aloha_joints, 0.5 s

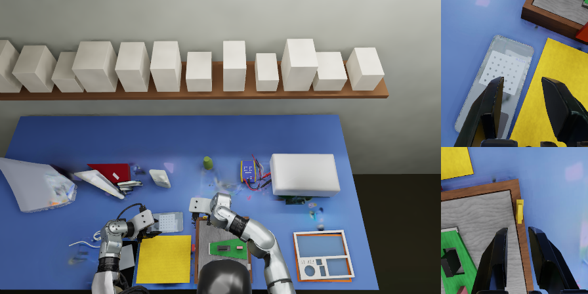R joints -97 -4 58 37 7 67 70, 303 66 72, -1 25 -97, 99 -13 -4, 20. L joints -21 82 -11 15 -38 9 -75, 256 253 76, 24 -66 -72, -91 -41 7, 37. Camera 49 15 1095, 46 2 -89, 4 -100 -1
[-0.368, 1.429, -0.200, 0.267, -0.668, 0.153, -1.307, 0.45, -1.698, -0.071, 1.016, 0.638, 0.115, 1.173, 1.224, 0.24]

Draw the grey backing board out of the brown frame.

[-0.412, 1.544, -0.191, -0.358, -0.801, 0.524, -0.987, 0.44, -0.971, -0.751, 0.506, -0.456, 0.208, 1.225, 1.123, 0.64]
